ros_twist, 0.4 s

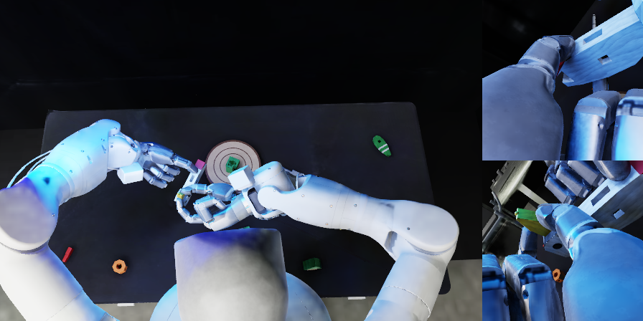R 353 136 269, 42 91 7, 91 -42 7, 10, tips -42 -85 197, -41 -103 197, -26 -75 100, -5 -78 94, 13 -85 83. L 420 109 240, -43 -90 -8, 11 3 -99, 33, tips -44 76 196, -46 121 198, -25 77 99, -4 79 94, 15 84 84. Camera 67 -8 1231, 36 0 -93, -1 -100 -1

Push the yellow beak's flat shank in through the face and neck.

right_twist: {linear: {x: 0.000, y: -0.001, z: 0.001}, angular: {x: -0.01, y: 0.02, z: 0.00}}
right_gripper: {position: 0.027}
right_thumb: {thumb_x: -0.009, thumb_y: 0.017, thumb_z: 0.007}
right_index: {index_x: -0.005, index_y: -0.015, index_z: 0.006}
right_middle: {middle_x: 0.000, middle_y: 0.000, middle_z: 0.000}
right_ring: {ring_x: 0.000, ring_y: 0.000, ring_z: 0.000}
right_little: {little_x: 0.000, little_y: 0.000, little_z: 0.000}
left_twist: {linear: {x: 0.000, y: 0.000, z: 0.000}, angular: {x: 0.00, y: 0.00, z: 0.00}}
left_gripper: {position: 0.000}
left_thumb: {thumb_x: 0.000, thumb_y: 0.000, thumb_z: 0.000}
left_index: {index_x: 0.000, index_y: 0.000, index_z: 0.000}
left_middle: {middle_x: 0.000, middle_y: 0.000, middle_z: 0.000}
left_ring: {ring_x: 0.000, ring_y: 0.000, ring_z: 0.000}
left_little: {little_x: 0.000, little_y: 0.000, little_z: 0.000}
